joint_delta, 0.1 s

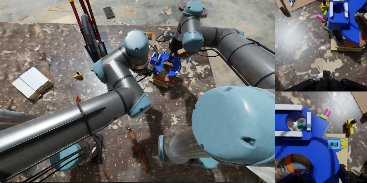R joints 84 -79 103 -113 -90 109, 550 -226 170, -1 0 -100, 91 -42 -1, 51. L joints 32 -93 114 -122 -83 -213, 402 -23 219, 20 -10 -97, -40 -91 1, 0. Camera 82 12 780, 36 -3 -93, -1 -100 2

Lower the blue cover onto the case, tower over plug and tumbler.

R501526502471500508460 L500500500500500500501
